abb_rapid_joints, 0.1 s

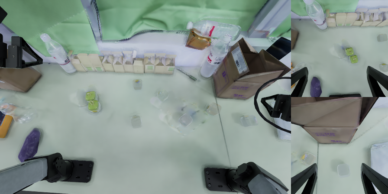R joints -35 54 48 -49 -20 -26, 237 -405 178, 65 -4 -76, -4 -100 1, 72. L joints 12 76 97 -84 7 11, 270 350 303, 47 -2 -88, -1 -100 2, 98. Camera 51 1 548, 45 4 -89, 5 -100 -2
T_ROB_R: MoveAbsJ [-34.7,53.5,48.5,-49.1,-19.7,-25.8], vmax, fine, tool0;
T_ROB_R: g_MoveTo 71.9;
T_ROB_L: MoveAbsJ [12.5,75.7,97.2,-84.0,7.0,11.3], vmax, fine, tool0;
T_ROB_L: g_MoveTo 98.2;

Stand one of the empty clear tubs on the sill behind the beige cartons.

T_ROB_R: MoveAbsJ [-52.8,50.2,28.0,-35.2,-39.7,-44.3], vmax, fine, tool0;
T_ROB_R: g_MoveTo 71.6;
